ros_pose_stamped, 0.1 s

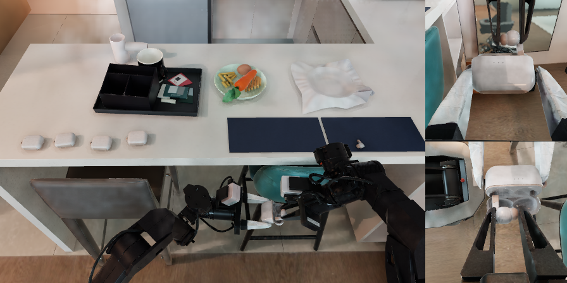R 326 -174 61, 3 59 -80, 100 -7 -1, 23. L 339 -132 35, -7 -100 7, -100 7 1, 60. Camera 1 2 749, 62 1 -79, 4 -100 1
right_pose: {position: {x: 0.3256, y: -0.1744, z: 0.0614}, orientation: {x: -0.697, y: -0.645, z: -0.225, w: 0.217}}
right_gripper: {position: 0.0231}
left_pose: {position: {x: 0.3385, y: -0.1320, z: 0.0352}, orientation: {x: 0.467, y: -0.496, z: 0.497, w: 0.537}}
left_gripper: {position: 0.0595}

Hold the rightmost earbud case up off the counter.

right_pose: {position: {x: 0.3240, y: -0.1685, z: 0.0572}, orientation: {x: -0.697, y: -0.647, z: -0.227, w: 0.213}}
right_gripper: {position: 0.0000}
left_gripper: {position: 0.0191}
